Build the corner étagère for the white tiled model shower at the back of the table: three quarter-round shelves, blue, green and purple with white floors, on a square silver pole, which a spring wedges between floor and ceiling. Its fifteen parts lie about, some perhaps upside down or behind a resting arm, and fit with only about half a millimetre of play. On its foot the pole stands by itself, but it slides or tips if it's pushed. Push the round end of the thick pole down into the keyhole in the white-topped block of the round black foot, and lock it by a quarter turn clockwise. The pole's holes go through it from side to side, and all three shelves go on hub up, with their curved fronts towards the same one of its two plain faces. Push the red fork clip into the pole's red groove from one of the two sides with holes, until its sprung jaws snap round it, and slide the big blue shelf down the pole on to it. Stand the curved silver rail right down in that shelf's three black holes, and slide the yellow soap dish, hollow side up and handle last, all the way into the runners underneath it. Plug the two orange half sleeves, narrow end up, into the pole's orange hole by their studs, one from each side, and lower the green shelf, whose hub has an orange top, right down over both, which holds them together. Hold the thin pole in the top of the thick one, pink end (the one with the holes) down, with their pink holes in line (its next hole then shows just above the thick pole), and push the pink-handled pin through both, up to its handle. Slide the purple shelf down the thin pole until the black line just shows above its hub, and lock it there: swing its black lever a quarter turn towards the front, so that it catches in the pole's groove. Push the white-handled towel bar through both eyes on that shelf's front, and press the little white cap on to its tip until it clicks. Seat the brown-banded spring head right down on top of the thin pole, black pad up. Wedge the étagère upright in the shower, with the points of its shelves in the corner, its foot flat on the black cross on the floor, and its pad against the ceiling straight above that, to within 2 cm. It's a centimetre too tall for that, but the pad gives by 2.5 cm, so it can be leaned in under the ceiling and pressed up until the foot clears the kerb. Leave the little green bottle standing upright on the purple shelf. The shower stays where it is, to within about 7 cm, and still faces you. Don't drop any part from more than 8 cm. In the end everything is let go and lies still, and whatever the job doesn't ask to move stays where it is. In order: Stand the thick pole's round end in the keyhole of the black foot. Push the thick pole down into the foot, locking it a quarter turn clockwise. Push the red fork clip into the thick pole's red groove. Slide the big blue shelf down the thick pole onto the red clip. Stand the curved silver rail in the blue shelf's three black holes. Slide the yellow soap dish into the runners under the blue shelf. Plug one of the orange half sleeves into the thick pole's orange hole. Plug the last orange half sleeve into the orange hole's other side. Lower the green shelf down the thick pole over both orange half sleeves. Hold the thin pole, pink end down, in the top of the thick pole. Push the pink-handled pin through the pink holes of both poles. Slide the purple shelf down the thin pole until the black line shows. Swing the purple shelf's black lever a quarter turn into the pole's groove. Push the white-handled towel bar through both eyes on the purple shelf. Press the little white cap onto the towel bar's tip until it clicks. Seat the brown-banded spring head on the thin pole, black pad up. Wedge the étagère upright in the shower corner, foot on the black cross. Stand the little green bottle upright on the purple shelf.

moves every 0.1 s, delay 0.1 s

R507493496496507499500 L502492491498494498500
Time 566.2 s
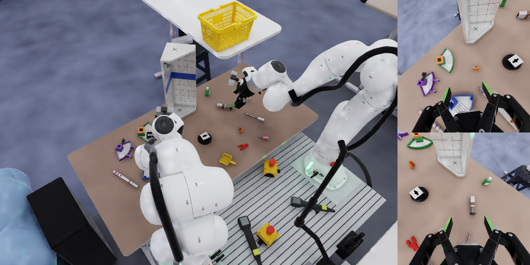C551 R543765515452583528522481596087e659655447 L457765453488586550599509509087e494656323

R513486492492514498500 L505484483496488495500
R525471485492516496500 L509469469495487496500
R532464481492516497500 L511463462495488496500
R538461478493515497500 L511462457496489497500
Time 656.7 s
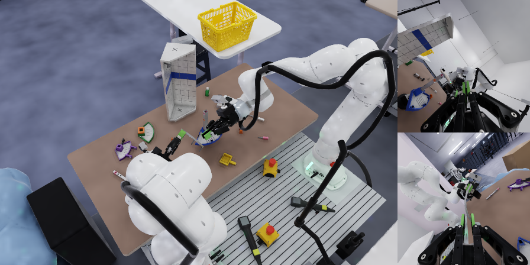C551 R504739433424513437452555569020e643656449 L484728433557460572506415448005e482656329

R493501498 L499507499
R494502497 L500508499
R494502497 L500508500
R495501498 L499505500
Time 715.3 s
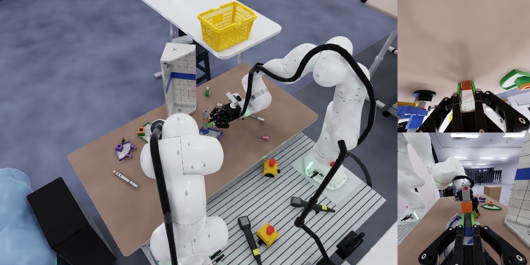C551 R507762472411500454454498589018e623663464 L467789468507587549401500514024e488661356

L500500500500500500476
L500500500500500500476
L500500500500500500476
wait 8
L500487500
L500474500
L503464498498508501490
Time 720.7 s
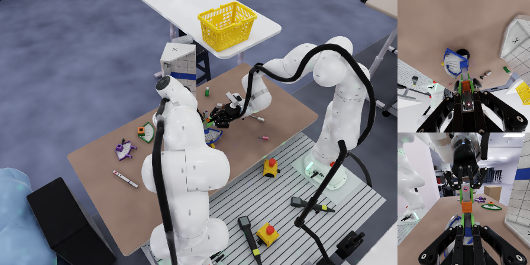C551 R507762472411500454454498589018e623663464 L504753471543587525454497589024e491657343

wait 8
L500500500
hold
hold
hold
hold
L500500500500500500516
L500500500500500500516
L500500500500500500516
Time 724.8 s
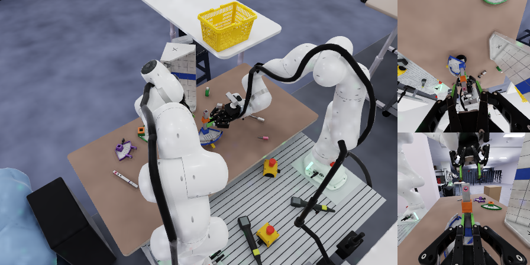C551 R507762472411500454454498589018e623663464 L486737468538590520461496592056e489656340

L480500506499503503500
L478499505499502503500
L472505505499503503500
L463508508498504503500
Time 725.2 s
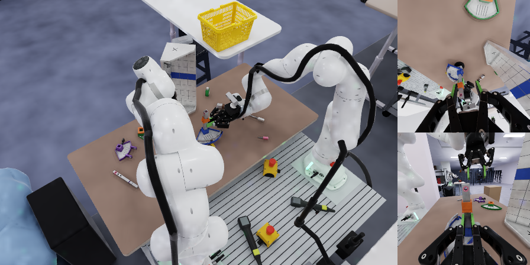C551 R507762472411500454454498589018e623663464 L475738470534592518465495593056e487657345

L477503507499502502500
L481504507499502503500
L475508505499503503500
L464513508498503503500
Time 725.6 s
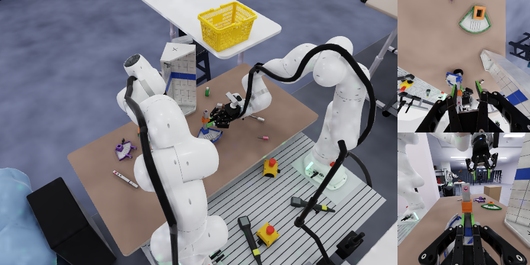C551 R507762472411500454454498589018e623663464 L464741472531594515469495595056e484659351

L477509507
L482508507499502502500
L476511506499503503500
L465517508499503503500
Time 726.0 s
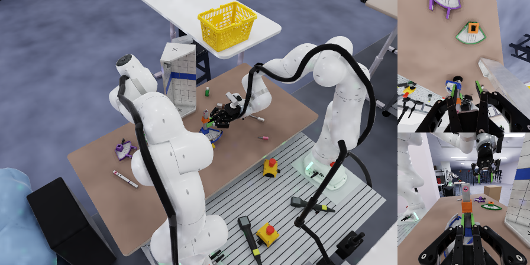C551 R507762472411500454454498589018e623663464 L453745474529595513472496596056e481662357

L479511508
L483510507499502502500
L478514506498503503500
L468522508498503503500
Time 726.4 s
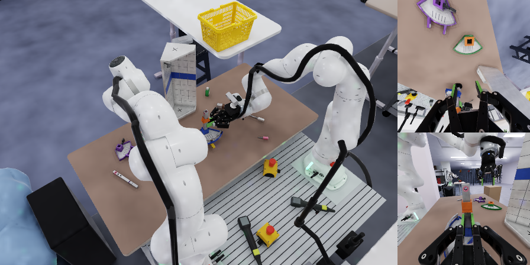C551 R507762472411500454454498589018e623663464 L444751476526596510476496597056e478665363

L480515507
L484512506499502502500
L480516506499503503500
L472527508498503504500
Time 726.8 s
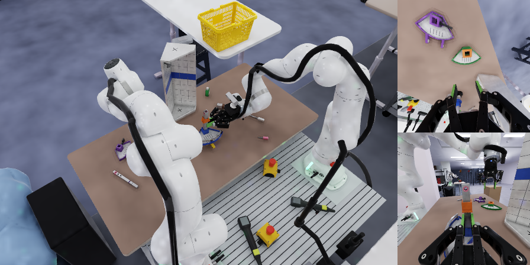C551 R507762472411500454454498589018e623663464 L435758478524597508480497598056e474669369

L482519507499502502500
L489515505499503503500
L489516504499503503500
L487523505498503503500
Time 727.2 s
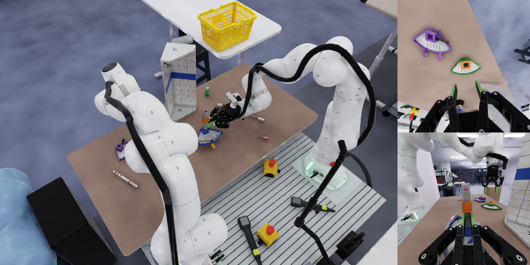C551 R507762472411500454454498589018e623663464 L428766479520598505484498599056e471674374

L489520506499502502500
L492511504499502502500
L495509502
L498511502
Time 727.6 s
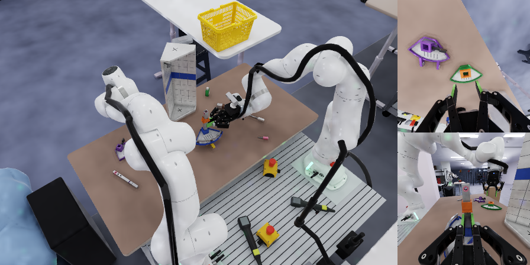C551 R507762472411500454454498589018e623663464 L425772481519598503487500599056e470677378

L499510502500501501500
L500508502
L500507502
L499509502500500501500
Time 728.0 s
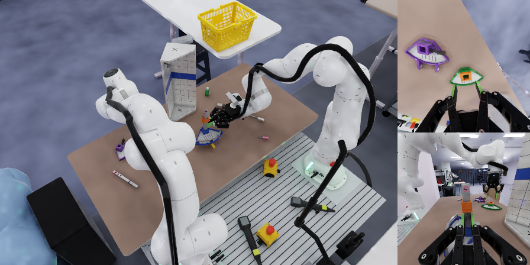C551 R507762472411500454454498589018e623663464 L425776481518598502488500599056e470678379

L499509502
L499505501
L499502501
hold
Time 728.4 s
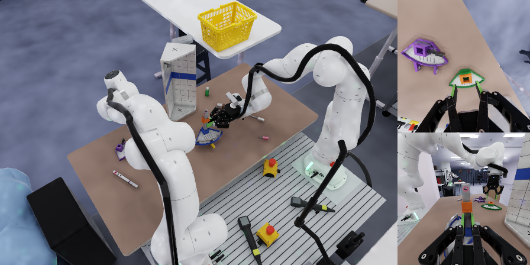C551 R507762472411500454454498589018e623663464 L424778481518598502488500599056e470678380

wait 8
L501506500499501501500
L502511501
L503514502
L502511501
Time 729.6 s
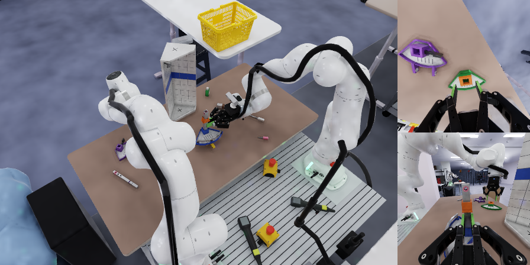C551 R507762472411500454454498589018e623663464 L425782482516599501489501599056e470679381

L501507499
L501503500
L502505500
L502506501
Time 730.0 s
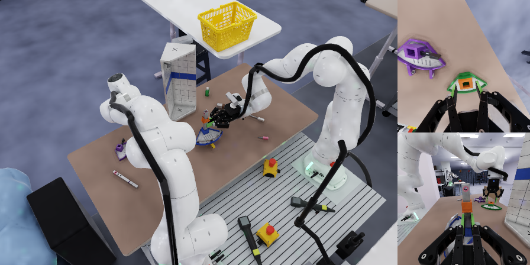C551 R507762472411500454454498589018e623663464 L425784482516599501488501599056e470680382

L502508501
L502507501
L501504500501500500460
L501501500501500500460
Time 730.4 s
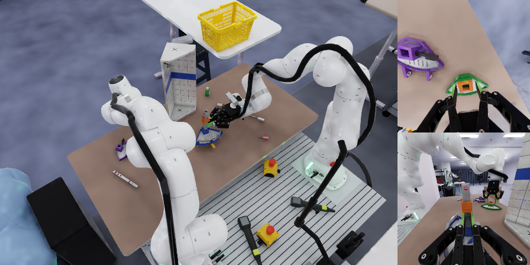C551 R507762472411500454454498589018e623663464 L425787482516599502488500599047e470681382

L501499499501500499460
L501499499500500499460
L501499498500500499461
L501499499500500500461
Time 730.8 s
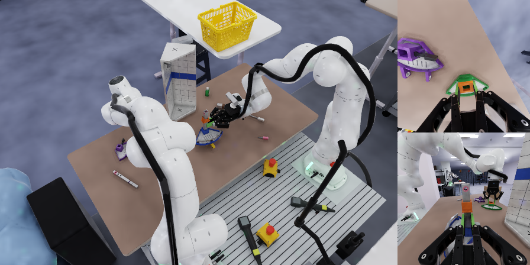C551 R507762472411500454454498589018e623663464 L425787482516599502488500599039e470681382

L501499499500500500461
hold
hold
hold
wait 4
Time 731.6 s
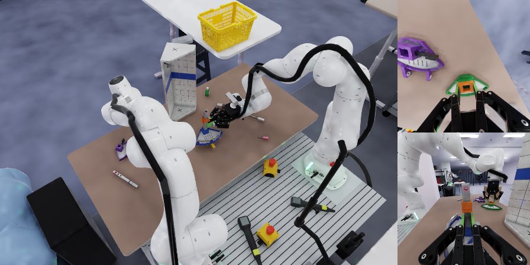C551 R507762472411500454454498589018e623663464 L426787482516599502488500599039e470680381

hold
L500486500
L500471500500502500490
L507458491500510501490
L514457482500516501490
L524460475501516501490
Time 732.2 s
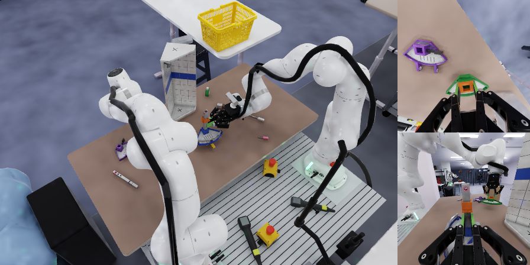C551 R507762472411500454454498589018e623663464 L429772479515599500502500600039e473674375

L527461472501515501490
L532463471500514501490
L534465473500513501490
L536466476500513501490
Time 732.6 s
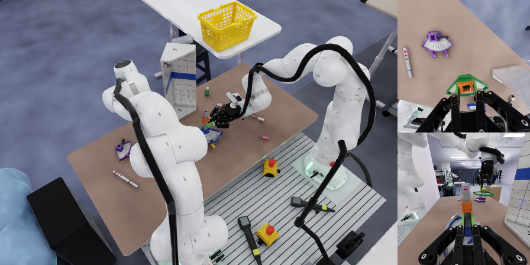C551 R507762472411500454454498589018e623663464 L442755467514599498523499597039e480664361

L537466477500512501490
L540467481500512501490
L542469485500513501490
L545471490499513501490
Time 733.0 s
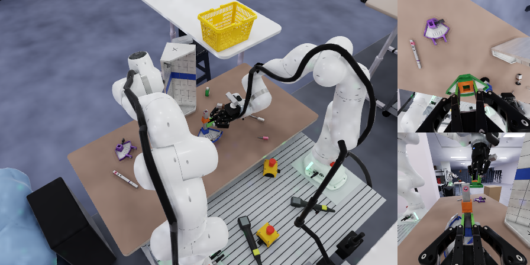C551 R507762472411500454454498589018e623663464 L459740459512599496542499591039e486659349

L546471493499513501490
L540477499500511500490
L532483502500509500490
L528487504499509500490
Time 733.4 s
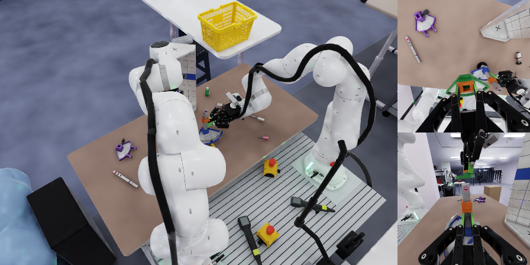C551 R507762472411500454454498589018e623663464 L476730457510599494556499583039e489657344

L520490503499506500490
L521490507500506500490
L524492509500508500490
L534489512499510500490
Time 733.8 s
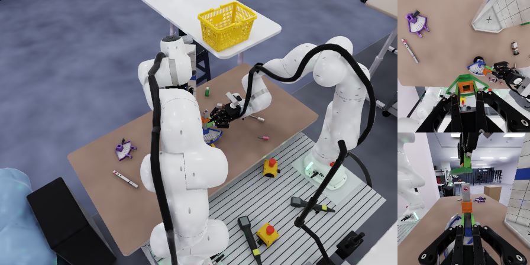C551 R507762472411500454454498589018e623663464 L486726459509599493565499576039e491657345

L523492508499507500490
L517495511499507500490
L523498514499510499490
L534497518499512500490
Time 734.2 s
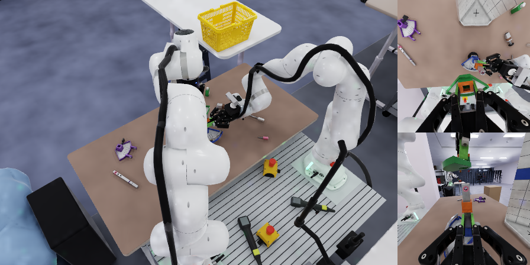C551 R507762472411500454454498589018e623663464 L499724465508599490577500564039e492659351

L521498513499507500490
L510502510499508500490
L509507510499510499490
L515510512499510500490
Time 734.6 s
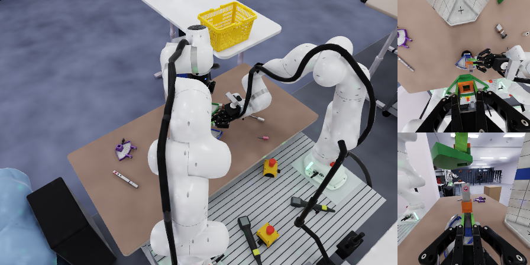C551 R507762472411500454454498589018e623663464 L506726469507599488584501554039e493661357

L512507510500508500490
L504505505500505500490
L500507502
L500509502
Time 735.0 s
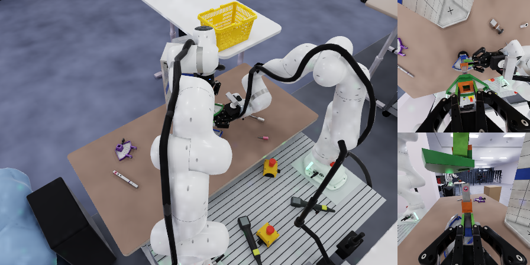C551 R507762472411500454454498589018e623663464 L508728470506599487588501548039e494662360

L501508503500502499490
L501507502
L501508501500501500490
L501507501501501500490
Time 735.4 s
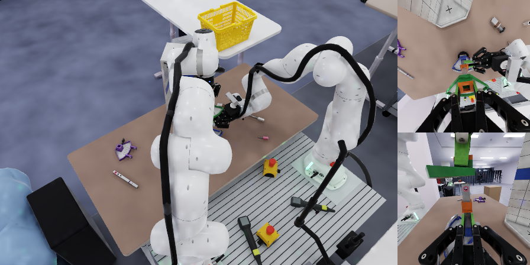C551 R507762472411500454454498589018e623663464 L508732471506599487588501547039e494662360

L501503501
L500500501
hold
hold
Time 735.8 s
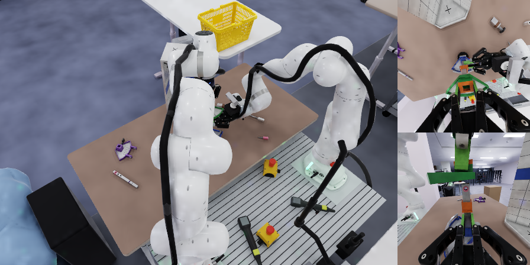C551 R507762472411500454454498589018e623663464 L508732471505599488589501546039e494662360

hold
L499504501499501500490
L499508502
L499508502
L500506502
L500505500
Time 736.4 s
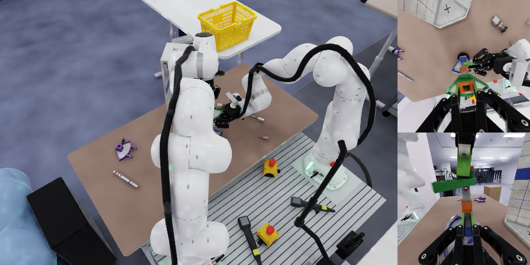C551 R507762472411500454454498589018e623663464 L508735472505599487589501546039e494663361

L500507500
L500507500
L500503500
hold
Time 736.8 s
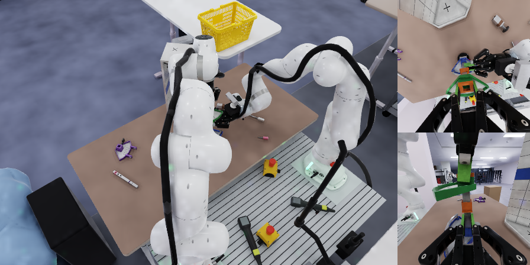C551 R507762472411500454454498589018e623663464 L508738471505599487589501546039e494663361

hold
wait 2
L499500500497500493490
L499501500496500486490
L497501502495500483490
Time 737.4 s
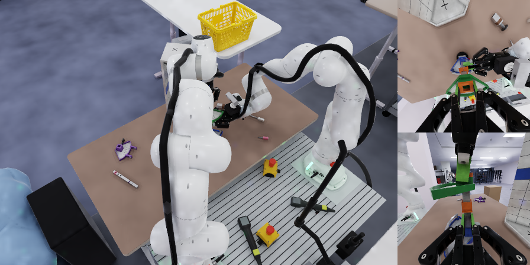C551 R507762472411500454454498589018e623663464 L508738471515598484589494546039e493664363

L499501501495500484490
L503500500497500491490
L501502501
L502502500
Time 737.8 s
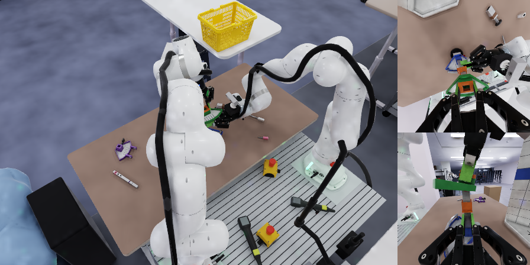C551 R507762472411500454454498589018e623663464 L507738472528594480587483546039e490665366

L501503500
L499503500
L500504500
L502503500
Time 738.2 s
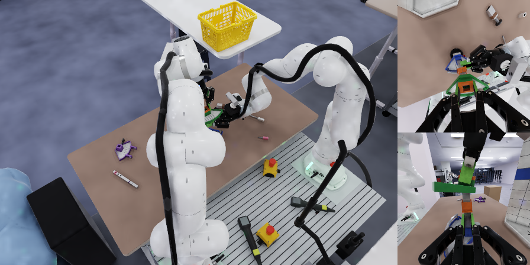C551 R507762472411500454454498589018e623663464 L507739471528594480587484546039e490665366

L503502500
L503500499
L503500499
L503501499501500503490
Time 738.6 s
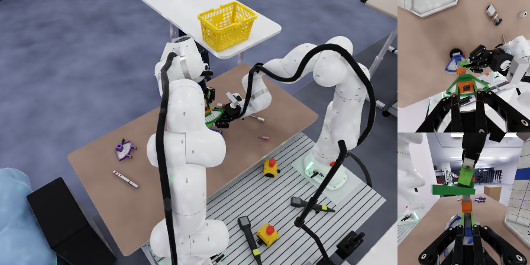C551 R507762472411500454454498589018e623663464 L508740471528594480587484546039e491665366

L502502500502500505490
L502503500503500509490
L502503500503499511490
L501505500504499513490
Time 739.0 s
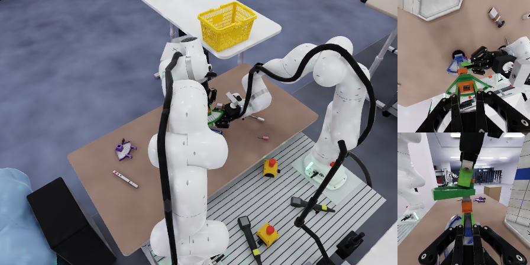C551 R507762472411500454454498589018e623663464 L508740471516597483589493546039e492664363

L500505500505500512490
L500504501503500507490
L500502500
hold
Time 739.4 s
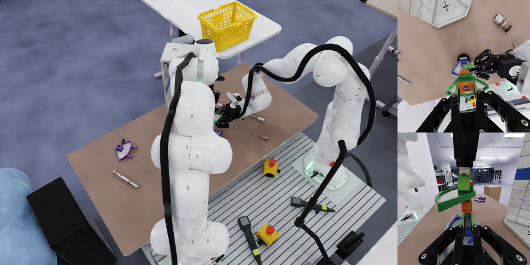C551 R507762472411500454454498589018e623663464 L508742471505599487589501546039e494663361

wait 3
L501504501
L501507501
L500509501
L500509500
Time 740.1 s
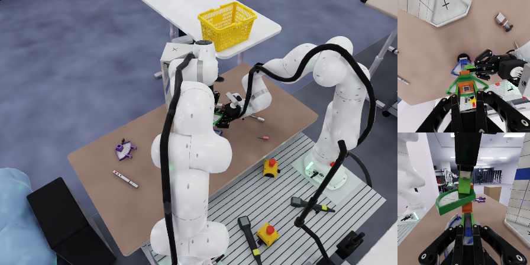C551 R507762473411500454454498589018e623663464 L508744471505599487589501546039e494663362

L500509500
L500509500
L500509501
L500508501
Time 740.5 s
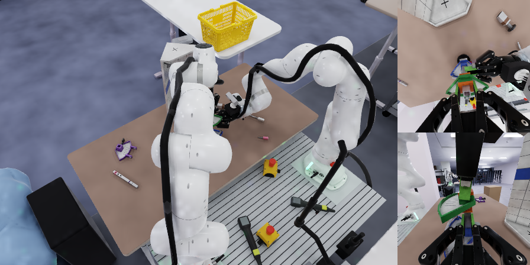C551 R507762472411500454454498589018e623663464 L508747471505599487589501546039e494663362

L500505501
L500504500
L500505500
L500507500
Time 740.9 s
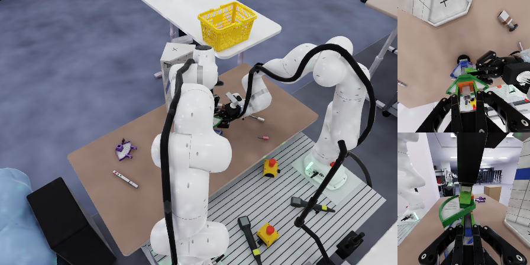C551 R507762473411500454454498589018e623663464 L508749471505599487589501546039e494663362

L500507500
L500504501
L500503500
L500503500
L500503500
L500503500
L500503500
L500503500
L500503500
L500503500
L500503500
L500503500
L500503500
L500503500
L500502500500500500514
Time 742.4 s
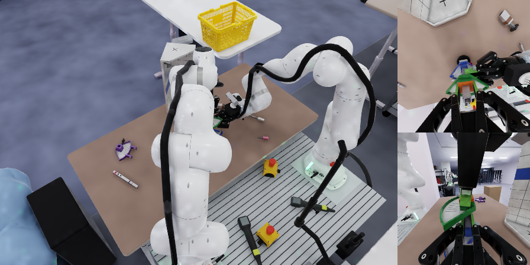C551 R507762473411500454454498589018e623663464 L508750471505599487589501546039e494663362

L500501500500500500514
L500501500500500500513
L500500501500500500507
L500498501
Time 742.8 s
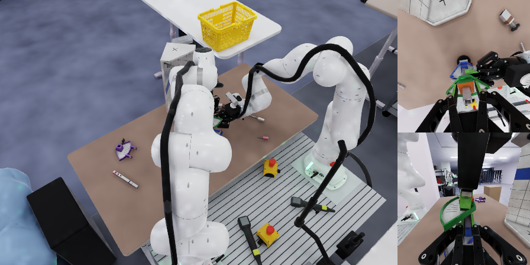C551 R507762473411500454454498589018e623663464 L508751471505599487589501546052e494663362

L500498500
L500498500
L500498500
L500498500
L500498500
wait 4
R500500500500500500519 L500490501
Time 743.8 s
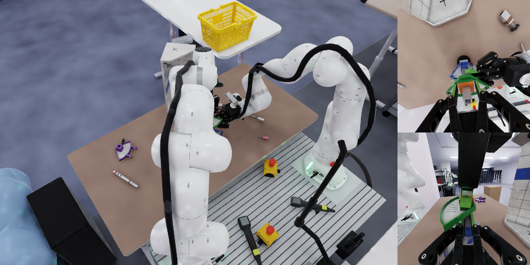C551 R507762473411500454454498589018e623663464 L507751472505599487589501546052e494663362

R500500500500500500519 L499481503
R500500500500500500519 L499475503
R499495498499500501512 L499477502
R499496500 L495475499501498501480
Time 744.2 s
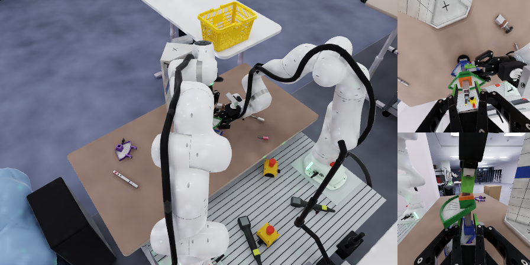C551 R507763472411501454454498589037e623663464 L507742473506599487589501546052e494663361

R499497500 L490469495502495503480
R500497500 L489471493502495503484
R505497503 L487474490501496503494
R511497505 L484478488501496502500
